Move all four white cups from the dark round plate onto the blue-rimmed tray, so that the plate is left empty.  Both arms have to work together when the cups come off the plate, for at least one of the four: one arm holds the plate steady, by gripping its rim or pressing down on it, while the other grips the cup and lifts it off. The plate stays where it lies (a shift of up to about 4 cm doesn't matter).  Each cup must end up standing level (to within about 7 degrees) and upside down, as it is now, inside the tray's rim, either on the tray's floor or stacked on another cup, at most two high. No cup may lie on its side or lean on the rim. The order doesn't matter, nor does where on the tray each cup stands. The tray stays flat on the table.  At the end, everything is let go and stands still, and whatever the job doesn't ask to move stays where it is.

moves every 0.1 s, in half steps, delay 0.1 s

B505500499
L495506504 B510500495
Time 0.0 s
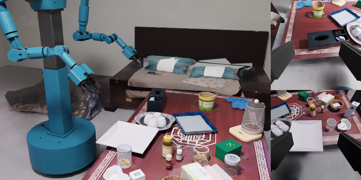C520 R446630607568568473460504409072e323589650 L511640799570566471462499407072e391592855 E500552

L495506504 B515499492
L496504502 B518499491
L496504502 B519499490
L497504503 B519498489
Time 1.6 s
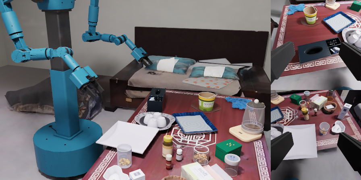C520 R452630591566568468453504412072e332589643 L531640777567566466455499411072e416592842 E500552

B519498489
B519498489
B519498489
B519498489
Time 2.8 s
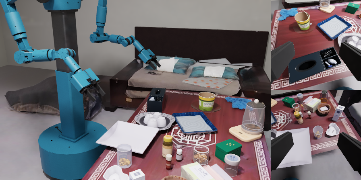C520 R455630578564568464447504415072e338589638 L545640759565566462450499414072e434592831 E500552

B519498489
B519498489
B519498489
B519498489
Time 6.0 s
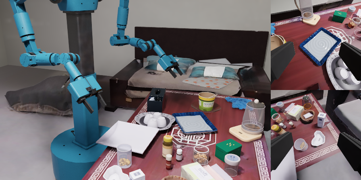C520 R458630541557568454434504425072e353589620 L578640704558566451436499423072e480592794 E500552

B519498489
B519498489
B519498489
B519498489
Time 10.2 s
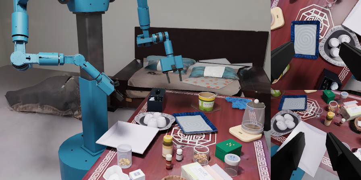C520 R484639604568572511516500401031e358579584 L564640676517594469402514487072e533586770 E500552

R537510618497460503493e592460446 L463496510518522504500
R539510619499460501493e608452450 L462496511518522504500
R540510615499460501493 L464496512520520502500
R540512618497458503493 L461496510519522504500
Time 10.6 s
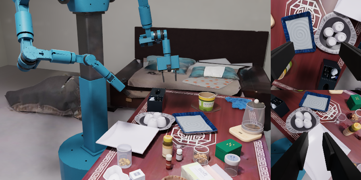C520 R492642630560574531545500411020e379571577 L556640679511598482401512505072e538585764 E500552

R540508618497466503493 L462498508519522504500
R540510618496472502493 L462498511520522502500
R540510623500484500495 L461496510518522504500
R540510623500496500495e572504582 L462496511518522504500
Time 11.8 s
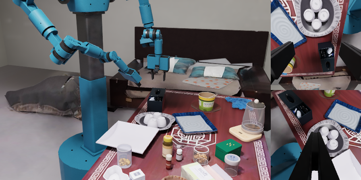C520 R508647678552575541563500422000e415565599 L539639685504599510408500539072e541584749 E500552

hold
R500514500e497516500 L500514500e500514500
R500528500e497530500 L500528500e500528500
R500534500e499536501 L500536500e500534500
R500534500e500536500 L500536500e500534500
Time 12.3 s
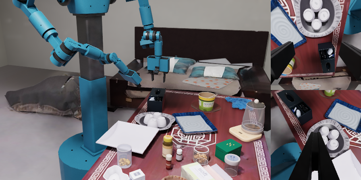C520 R509651678552575541563499422000e415569599 L539643685504599510408500539072e541587749 E500552

R500536500e500536500 L500536500e500536500
R500536500e500536500 L500536500e500536500
R500536500e500536500 L500536500e500536500
R499536501e500536500 L500534500e500536500
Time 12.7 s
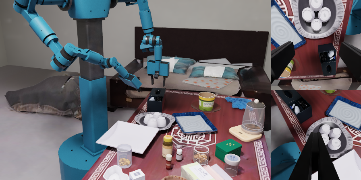C520 R509658678552575541563499422000e415576599 L539650685504599510408500539072e541594749 E500552

R500536500e500536500 L500534500e500536500
R500536500e500536500 L500536500e500534500
R500536500e500536500 L500536500e500534500
R500536500e500536500 L500536500e500536500
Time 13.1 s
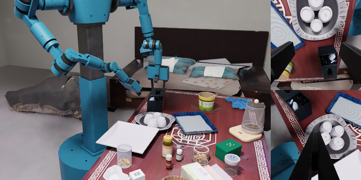C520 R509666678552575542563499422000e415584599 L539658685504599510408500539072e541602749 E500552

R500536500e500536500 L500536500e500536500
R500534500e500536500 L500536500e500536500
R500534500e500534500 L500536500e500534500
R500536500e500534500 L500536500e500534500
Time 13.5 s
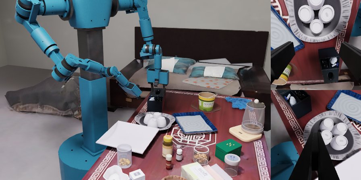C520 R509672678552575541563499422000e415590599 L539664685504599510408500539072e541608749 E500552

R500536500e500536500 L500534500e500536500
R500536500e500536500 L500534500e500536500
R500536500e500536500 L500536500e500536500
R500536500e500536500 L500536500e500536500
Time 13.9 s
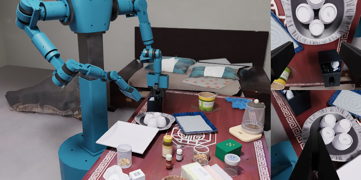C520 R509679678552575541563499422000e415597599 L539671685504599510408500539072e541615749 E500552

R500536500e500536500 L500536500e500536500
R500536500e500536500 L500536500e500536500
R500534500e500534500 L500536500e500536500
R500536500e500536500 L500536500e500534500
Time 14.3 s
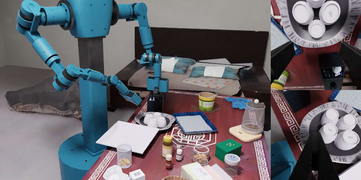C520 R509686678552575541563499422000e415604599 L539679685504599510408500539072e541622749 E500552

R500536500e500536500 L500536500e500536500
R500536500e500536500 L500534500e500536500
R500536500e500536500 L500534500e500536500
R500536500e500534500 L500536500e500536500
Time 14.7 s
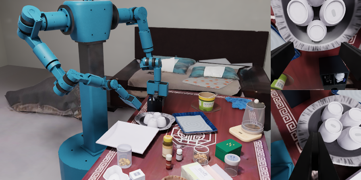C520 R509694678552575541563499422000e415612599 L539686685504599510408500539072e541630749 E500552

R499536501e500534500 L500536500e500534500
R500522500e500524500 L500524500e500522500
R500510500e499512499 L500512500e500512500
R499506501e501506499 L500506500e501508499
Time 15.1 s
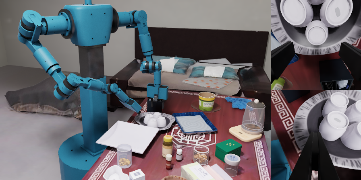C520 R508698678552575541563499422000e415615600 L539690685504599510408500539072e541634749 E500552

R500506500e500508497 L500506500e501508499
R500506500e501510496 L500504500e501510499
R500506500e501510496 L500504500e503512497
R500506500e503512494 L500506500e504514498
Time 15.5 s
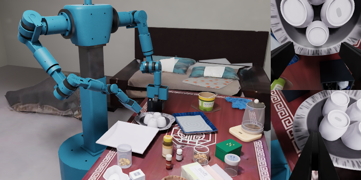C520 R508699679552575542563500422000e415616600 L539691685504599510408500539072e540634749 E500552

R499508501e500510497 L501508499e501510499
R500506500e500506497 L500506500e500506500
R501506499e500506497 L499506501e501508499
R500506500e501508496 L500506500e501510499
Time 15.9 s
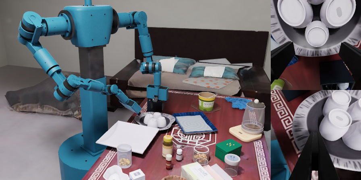C520 R509700678552575541563499422000e415618600 L539692684504599510408500539072e540636749 E500552

R500506500e501510496 L500506500e503512497
R500506500e501512493 L500506500e504512498
R500506500e500508497 L500508500e501510499
R500504500e500506497 L500506500e500506500
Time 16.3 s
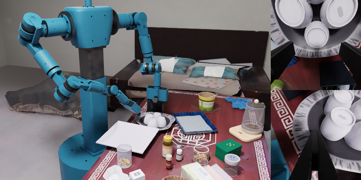C520 R508701679552575542563500422000e415619600 L539693685504599510408500539072e540637749 E500552

R500506500e500508497 L500504500e501508499
R500506500e500508497 L500504500e501508499
R500504500e501508496 Le501508499
Re501506493 Le503508497
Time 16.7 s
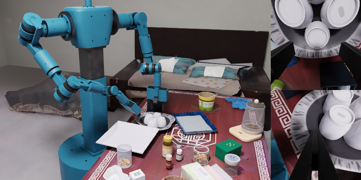C520 R509702678552575541563499422000e414619600 L539694685504599510408500539072e540637749 E500552

Re501506493 Le504508498
Re501506493 Le504508498
Re501506493 Le503508497
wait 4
R499506499
R497512497
R498516496
R498512496e514488494
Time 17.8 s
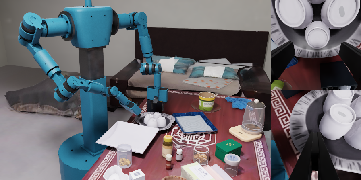C520 R509703678552575541563499422000e415619600 L539694684504599510408500539072e540637749 E500552

R497512497e515486493
R497514494
R500514497
R499512499
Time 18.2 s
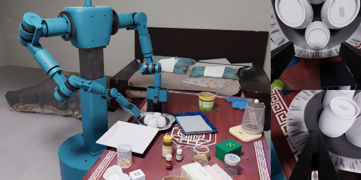C520 R508706677552575541563499422000e416618600 L539694684504599510408500539072e540637749 E500552

R499510499
R499508499
R500510497
R499510499
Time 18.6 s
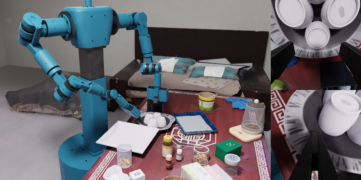C520 R508708677552575541563499422000e416618601 L539694684504599510408500539072e540637749 E500552

R499508499
R499508499e506496500
R499508499e506496500
R500508497
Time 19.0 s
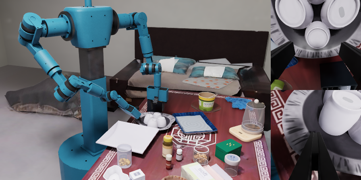C520 R508709677552574542563500422000e416618601 L539694684504599510408500539072e540637748 E500552

R500506497
R497504497
R497504497
R499506499
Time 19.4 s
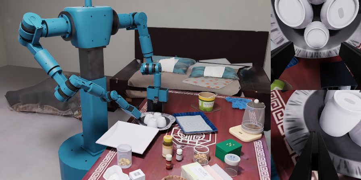C520 R509709678552574542563500422000e416618602 L539694684504599510408500539072e541637748 E500552

R499506499
R499504499
hold
hold
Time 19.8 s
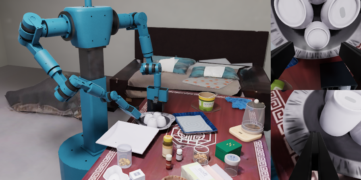C520 R508709678552574542563500422000e416618602 L539694684504599510408500539072e541637748 E500552

R499500499
hold
hold
hold
R499502499
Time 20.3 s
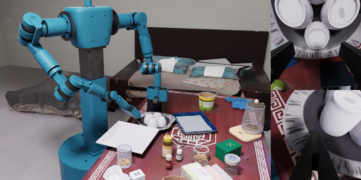C520 R508709678552574542563500422000e416618602 L539694684504599510408500539072e541637748 E500552

R499500499
hold
hold
hold
hold
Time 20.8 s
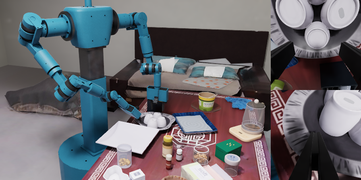C520 R508708678552574542563500422000e416618602 L539694684504599510408500539072e540637749 E500552

R499500499 L500518500
L499534499497500503500
L499542501496500504500
L499548504496500502500
L499542504
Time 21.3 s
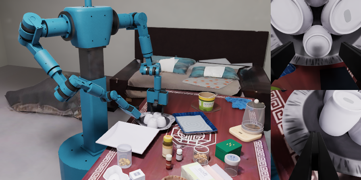C520 R508708677552574542563499422000e416618601 L539702683502600506408500539072e539638751 E500552

L500536506
L502526504e486508506
L500516503e485508505
L497508500500500503494
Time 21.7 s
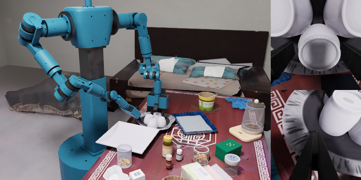C520 R508708677552574542563499422000e416618601 L539708684503600507408500539072e538639753 E500552

L499502501500500503494
L500500500500500500489
L500500500500500500489
L500500500500500500489
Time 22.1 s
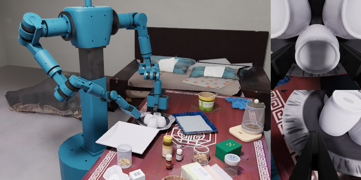C520 R508708677552574542563499422000e416618601 L539708684502600507408499539062e537639753 E500552

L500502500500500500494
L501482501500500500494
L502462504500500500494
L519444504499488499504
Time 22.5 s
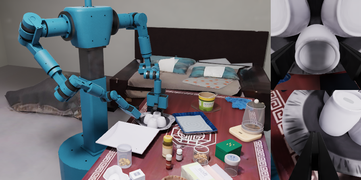C520 R508708677552574542563499422000e416618601 L539703685502600507407499538056e538638753 E500552

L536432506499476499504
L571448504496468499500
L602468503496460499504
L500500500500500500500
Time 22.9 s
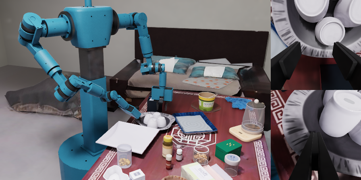C520 R508708677552574542563499422000e416618601 L552693686501600506402500519047e541637753 E500552

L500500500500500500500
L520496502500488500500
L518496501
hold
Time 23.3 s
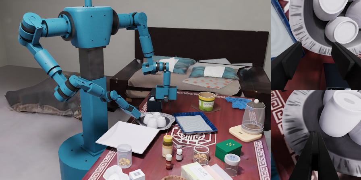C520 R508708677552574542563499422000e416618601 L553693686502600505401501516047e542636753 E500552

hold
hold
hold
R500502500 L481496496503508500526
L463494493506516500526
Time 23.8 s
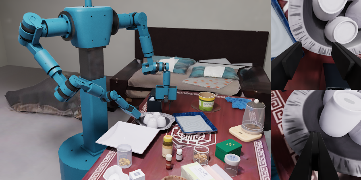C520 R508708677552574542563499422000e416618601 L552693687502600507402500518058e542636752 E500552

L444498486507524498514
L433502484508530500500
L446510487506524500500
L464516491504516498500
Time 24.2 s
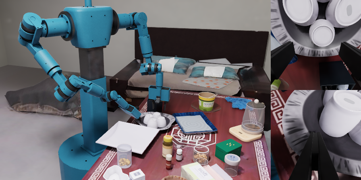C520 R508708677552574542563500422000e416618601 L539694684504599512407500537072e539637747 E500552

L483512495503508500500
L496504499
hold
hold
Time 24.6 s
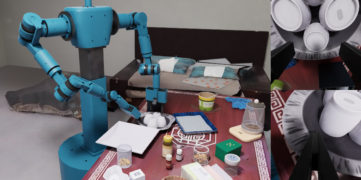C520 R508708677552574542563500422000e416618601 L538695683504599512408499539072e538638747 E500552

R500500500 L501514501499500501500
L504528504494500503500
L504538507492500506500
L502546510493500507500
L500542508
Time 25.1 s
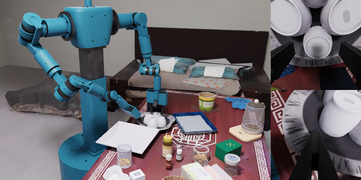C520 R508708677552574542563500422000e416618601 L538703684500600507408498540072e538638751 E500552

L500532506
R500500500 L500522503
L501514501
L501508501499500501494
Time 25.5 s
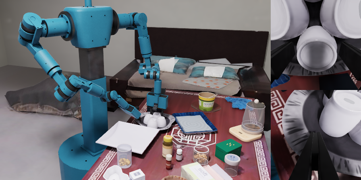C520 R508708677552574542563500422000e416618601 L538707684500600507408497539072e537639753 E500552

L500504500499500501494
L500500500500500500489
L500500500500500500489
L500500500500500500489
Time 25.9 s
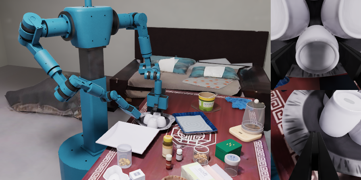C520 R508708677552574542563500422000e416618601 L538708684500600506408497539062e537639753 E500552

L500500500500500500494
L501482501500500500494
L502464504500500500494
L519444504499488499504
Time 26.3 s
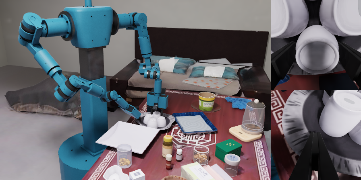C520 R508708677552574542563500422000e416618601 L538703686499600507407497538062e539638754 E500552

L536432506499476499500
L574448504497468497500
L603468501497460497500
L613482502497458497500
